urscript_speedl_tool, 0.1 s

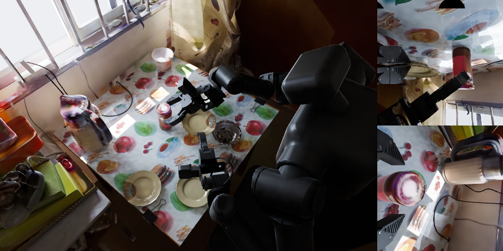R -110 904 683, -79 61 5, 7 1 100, 96. L 48 901 570, -11 31 94, -3 -95 31, 4. Camera 996, 0 82 57, 100 0 0

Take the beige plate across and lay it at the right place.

speedl(in_tool([0.024, -0.003, -0.140, 0.01, -0.02, 0.01]), a=5) # right
rq_move(22) # right
speedl(in_tool([0.000, 0.000, 0.000, 0.00, 0.00, 0.00]), a=5) # left
rq_move(255) # left
